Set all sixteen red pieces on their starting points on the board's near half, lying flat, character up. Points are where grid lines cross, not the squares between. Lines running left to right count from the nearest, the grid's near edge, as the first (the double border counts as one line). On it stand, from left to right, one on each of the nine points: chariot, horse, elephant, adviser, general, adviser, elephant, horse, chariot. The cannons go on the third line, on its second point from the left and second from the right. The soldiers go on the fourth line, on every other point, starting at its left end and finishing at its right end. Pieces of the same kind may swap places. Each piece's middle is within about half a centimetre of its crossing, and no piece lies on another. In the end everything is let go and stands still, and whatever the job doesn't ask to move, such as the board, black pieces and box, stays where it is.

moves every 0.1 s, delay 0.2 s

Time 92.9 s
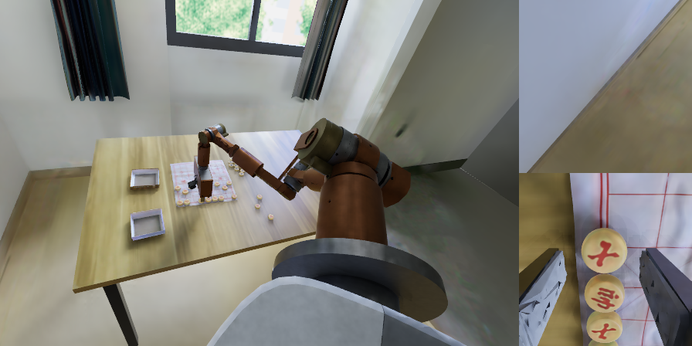C538 R474688435500600500466500594033e551627398 L334715192442576529546501589084e449653127 E438545

R564499502
R567500501
R567499502
R566500502
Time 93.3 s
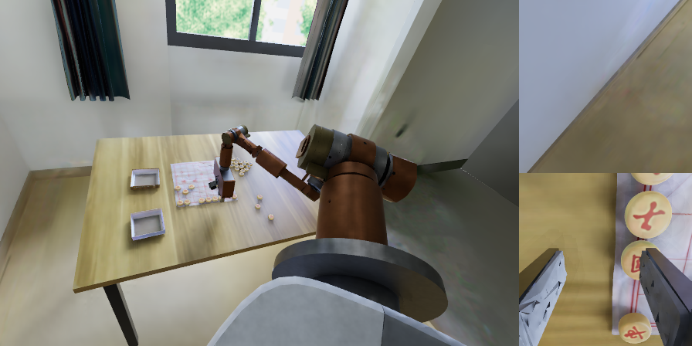C538 R496686435500600500466500594033e571623397 L334715192442576529546501589084e449653128 E438545

R566502501
R564502500
R545504500
R526506501
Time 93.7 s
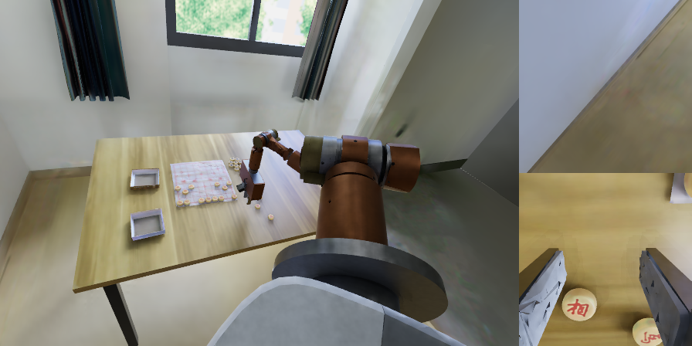C538 R524686437500600500466500594033e594616392 L334715192442576529546501589084e448653128 E438545

R510509499
R500511498
R497506499
hold
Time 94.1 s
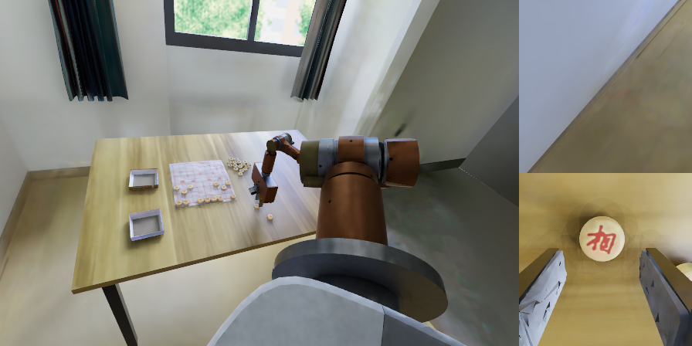C538 R533688437500600500466500594033e602612389 L334715192442576529546501589084e449653128 E438545

hold
hold
R499505500
R498510500
R499510500
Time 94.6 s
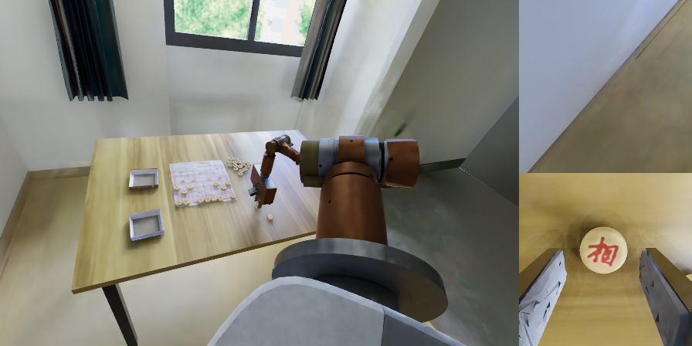C538 R532690436500600500466500594033e602613388 L334715192442576529546501589084e449653128 E438545

R500509500
R500506499500500500479
R499502499500500500479
R499500500500500500491
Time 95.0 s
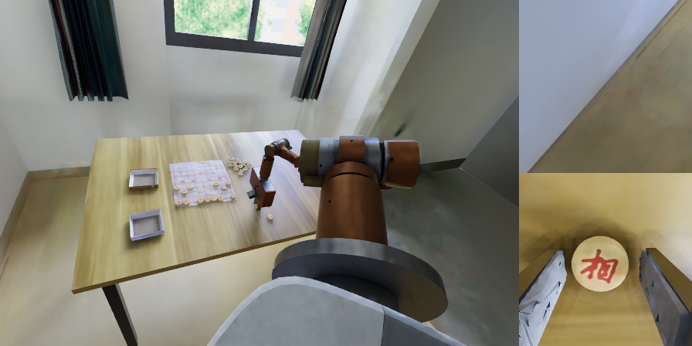C538 R532694437500600500466500594028e601615387 L334715192442576529546501589084e449653128 E438545

R500500500500500500491
R500500500500500500491
hold
R500491500
